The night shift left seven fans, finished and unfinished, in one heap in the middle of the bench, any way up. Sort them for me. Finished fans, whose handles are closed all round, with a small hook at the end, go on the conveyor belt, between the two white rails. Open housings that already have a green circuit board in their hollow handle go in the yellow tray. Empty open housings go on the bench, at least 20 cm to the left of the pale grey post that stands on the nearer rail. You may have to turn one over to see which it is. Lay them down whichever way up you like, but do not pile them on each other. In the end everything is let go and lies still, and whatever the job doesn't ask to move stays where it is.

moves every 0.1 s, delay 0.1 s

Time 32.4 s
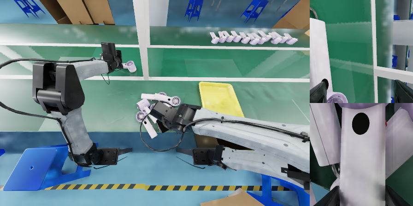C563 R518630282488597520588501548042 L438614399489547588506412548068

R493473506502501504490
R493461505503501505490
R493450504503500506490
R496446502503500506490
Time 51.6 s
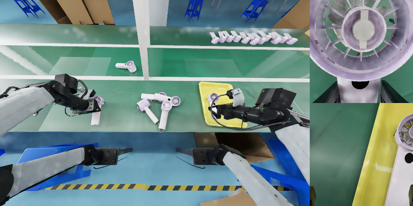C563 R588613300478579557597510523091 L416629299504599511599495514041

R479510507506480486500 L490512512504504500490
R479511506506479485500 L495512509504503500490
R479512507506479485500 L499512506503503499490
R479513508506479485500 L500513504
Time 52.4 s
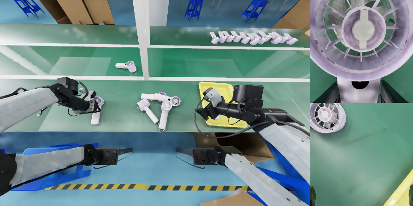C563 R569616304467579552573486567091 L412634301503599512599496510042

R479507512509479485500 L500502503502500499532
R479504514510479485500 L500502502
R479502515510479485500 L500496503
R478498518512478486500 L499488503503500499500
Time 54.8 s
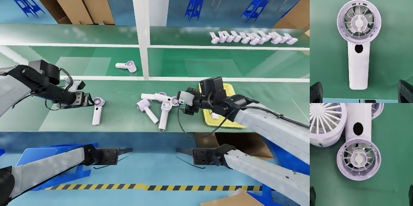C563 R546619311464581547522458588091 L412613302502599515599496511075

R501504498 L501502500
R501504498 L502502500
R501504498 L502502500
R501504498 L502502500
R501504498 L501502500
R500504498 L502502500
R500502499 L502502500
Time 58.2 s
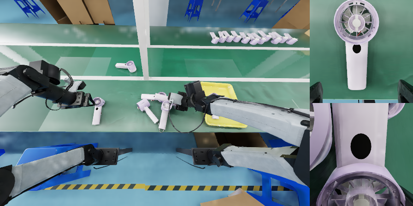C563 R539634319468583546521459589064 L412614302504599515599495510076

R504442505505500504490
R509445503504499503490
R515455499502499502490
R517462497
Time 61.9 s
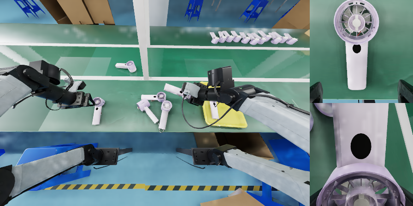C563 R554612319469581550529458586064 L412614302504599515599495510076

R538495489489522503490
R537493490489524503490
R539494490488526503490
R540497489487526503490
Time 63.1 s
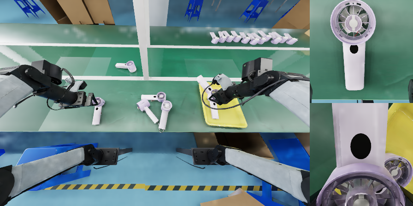C563 R592611316493593537585486551064 L415614302504599514599494509097

R539510483484527502490 L537494518499492499500
R538511483484527501490 L536491521499488498500
R538513483484527501490 L537492519498484498500
R538514483483527502490 L537493518497482497500
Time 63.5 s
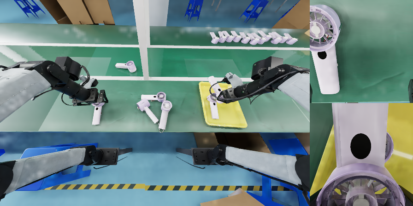C563 R604612314498596528596494528064 L428614306507599510599492512097

R539517482484525502490 L538494516495481497500
R539518482485524502490 L538494516495480496500
R534523481487518501490 L539494516495480496500
R530526482488513501490 L540495514494480496500
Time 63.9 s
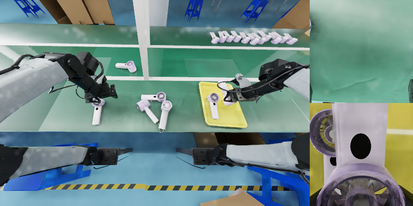C563 R617616312501598518600499504064 L440614311508600505596491526097

R522529483490507500490 L542495513494481495500
R517530485492504500490 L543495513493481495500
R510530487493501499490 L544495512493481495500
R505533486493500500490 L544495512493481495500
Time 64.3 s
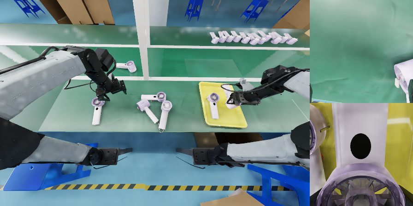C563 R625622310501599513600500494064 L451614315510600501592491539097

R501532486493499500490 L544496510492481494500
R499530487493499500490 L543497509492482494500
R499525488494500500490 L543497509491482495500
R498522488494500500490 L544497509491482495500
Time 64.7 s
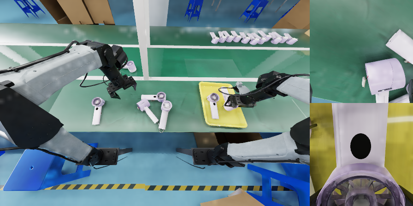C563 R626630309501599513600500494064 L466614321515599496583490555097

R498517487494500500490 L545498508491482495500
R497514486493500500490 L545498507491482495500
R497512486493500500536 L544499506490482495500
R496512485493500501536 L544499507490483495500
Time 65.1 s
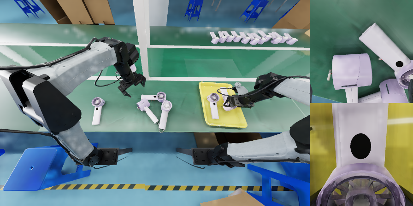C563 R627632310502599514600499494066 L479615325520598492573490567097

R496512484492500501530 L544500506490483495500
R495512483492500501500 L544501505489483495500
R496505484492500501500 L544501504489484496500
R497498485493500500500 L544502503490485496500
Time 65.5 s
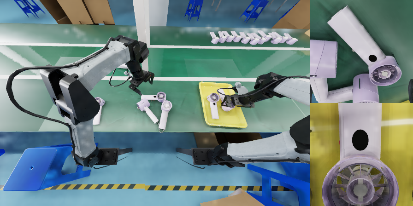C563 R627631311502599515600499494098 L493615330526596490562491578097

R497485486495500499500 L542504502491488497500
R499471488497500498500 L540506499491490498500
R499460487497500498500 L532508497492493499500
R498456485496500498500 L523510494493495500500
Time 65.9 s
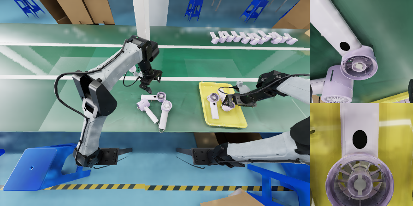C563 R628627311503599515600498494098 L506617334531594489554492584097

R495464482494500500500 L514509491493496501500
R493474479492500501500 L508506491495497501500
R492481478491500502500 L506504492496498501500
R493484479492500501500 L504504491496499501500
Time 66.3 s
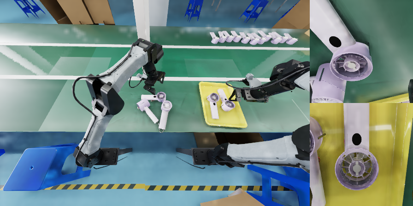C563 R628615312504598517600497494098 L510620333531594486551496586097

R494485482493500500500 L504503492496499501500
R495488483494500500500 L503503492496500501500
R496495483493500500500 L503503493496500500500
R495501483492500501500 L504503493497500500500
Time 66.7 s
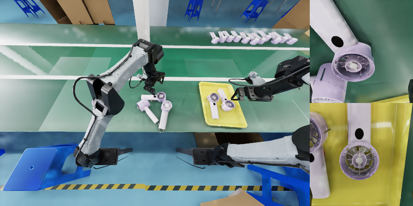C563 R627611311503599516600498494098 L510620333530594485551497586097

R495505483492500501500 L504502494
R496508484491500502500 L504502494
R496510484491500502500 L504501494
R496509484491500501500 L504501494
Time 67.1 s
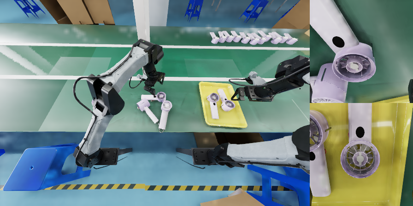C563 R627611310503599515600498494098 L510620333530594485551498586097

R497509485492500501500 L504501494
R497509485492500501500 L504501494
R497509485492500501500 L504501494
R496509485492500501500 L504501494
R496509485492500501500 L504501494
R496509486492500502500 L504501494
R496509487493500502500 L504502495
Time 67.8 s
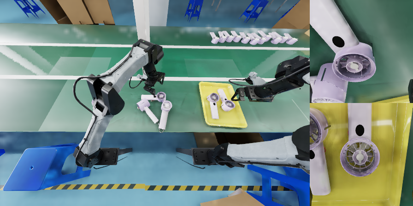C563 R627611310503599514600498494098 L510620333530594485551498586097

R497509487493500502500 L504502495
R497509488493500501500 L504501495
R497509488493500501500 L503501495
R497509489493500501500 L503501495
R496509489494500501500 L503501495
R496509489494500502500 L503502495
R496509489494500502500 L503502495
R496509489494500502500 L503501495
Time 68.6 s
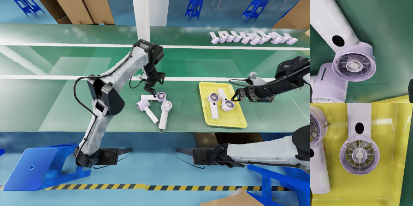C563 R627611309503599513600498494098 L510621332530594485551498586097

R496509489494500502500 L503501496
R496508489494500502500 L504500496
R496508490494500501500 L504500496
R498506493495500501500 L504500496
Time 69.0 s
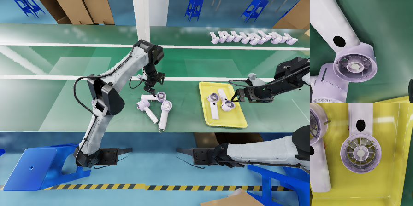C563 R627612308502599512600499494098 L510621332530594484551498586097

R499505495496500500500 L504500496
R499504495497500500500 L504500496
R499503496 L504500496
R498503496 L503500497
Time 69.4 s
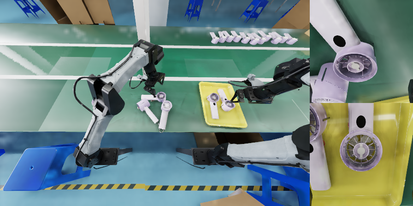C563 R627613307502599510600499494098 L510621332530594484551498586097

R498503496 L502500498
R498503496
R499502497
R499502497
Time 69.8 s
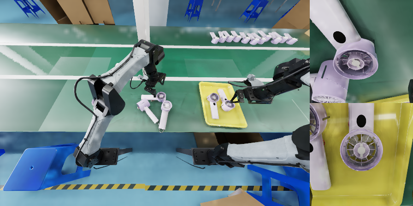C563 R626613307502600510600499494098 L511620331531594484551499586097

R499501498
R499502498
R499501498
R498501498
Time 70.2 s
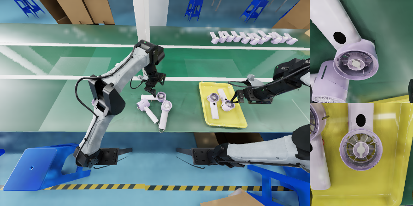C563 R627613307502600509600499494098 L511621331530594483551499586097

R498502498
R498502498
R499502498
R499501498
R499501498
R499501498 L502506497
R498501498 L505512494501499500500
R498501498 L509520492502499500500
R499501498 L514514494507499498500
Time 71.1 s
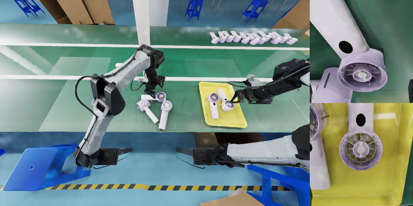C563 R627613307502600509600499494098 L510628328527594478550506586097

R499501498 L518503502511499495500
R499501498 L518499508513499495500
R498501498 L515498511512499495500
R498501498 L512501510510499496500
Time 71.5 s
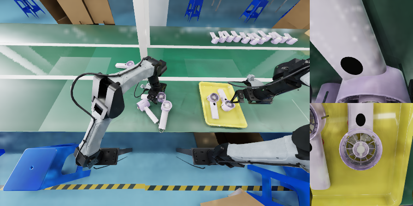C563 R627613307502600509600499494098 L514636325527594478550506586097

R499501498 L509499508508499497500
R499501499 L508497508508499497500
L507496507507500498500
L505496505506500498500
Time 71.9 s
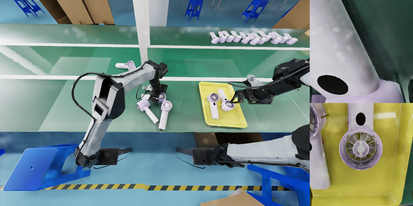C563 R627613306502600509600499494098 L516640325528594481549503587097

L504493505506500499500
L502493504505500499500
L501492503505500499460
L500492503505500499460
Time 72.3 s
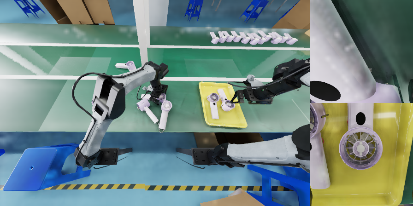C563 R627613306502600509600499494098 L517641326529594482549501587097

L500491503505500500460
L499491502504500500460
L499491501504500500460
L499491501504500500460
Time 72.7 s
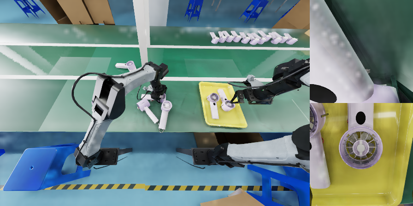C563 R627613306502600508600499494098 L517641326530594483549500587063

L500484503504500500490
L501477504505500499490
L502464504505500499490
L502453505506500498490
L501442504505500499490
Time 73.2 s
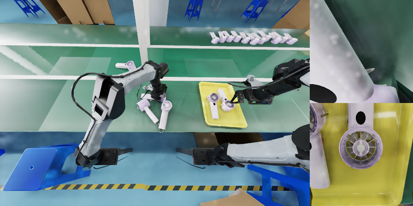C563 R627613306502600508600499494098 L517638327530594484549499587063

L498438500504501500490
L495444496502501501490
L492460491499501504490
L488488487495501507490
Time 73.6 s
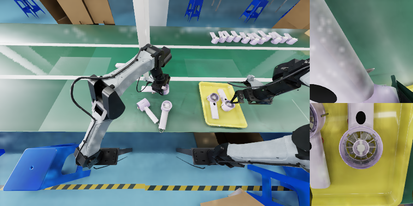C563 R627613306502600508600499494098 L520619330535593491549491587063

L488507487493501508490
L489513488494501507490
L493508493497501505490
L496503497499501503490
